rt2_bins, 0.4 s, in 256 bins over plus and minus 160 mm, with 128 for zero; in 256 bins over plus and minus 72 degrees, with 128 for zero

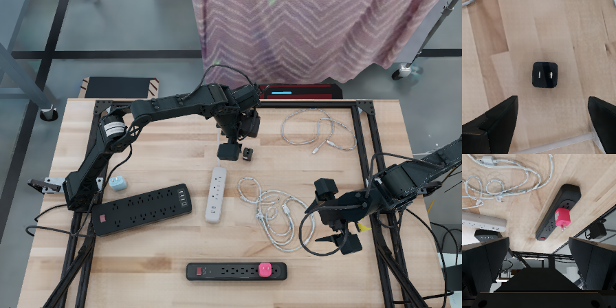R -103 -202 176, -17 62 -77, -97 -26 1, 71. L 170 -16 105, -6 -32 -94, -98 21 -1, 54. Camera -305 16 1047, 42 0 -91, 0 -100 0

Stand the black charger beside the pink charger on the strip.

0 128 128 128 128 128 128 24 127 129 124 128 128 128 77
